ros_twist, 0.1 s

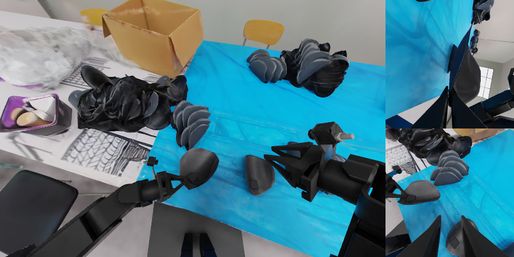R 316 -167 271, 60 51 -62, 64 -76 -1, 29. L 280 52 106, 31 -88 -36, 18 -32 93, 4. Base. Camera 216 25 569, 50 0 -87, 0 -100 0

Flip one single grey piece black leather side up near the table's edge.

right_twist: {linear: {x: 0.000, y: 0.000, z: 0.000}, angular: {x: 0.00, y: 0.00, z: 0.00}}
right_gripper: {position: 0.029}
left_twist: {linear: {x: -0.052, y: 0.077, z: -0.069}, angular: {x: 0.33, y: 0.08, z: 0.56}}
left_gripper: {position: 0.000}
cmd_vel: {linear: {x: 0.000, y: 0.000}, angular: {z: 0.00}}
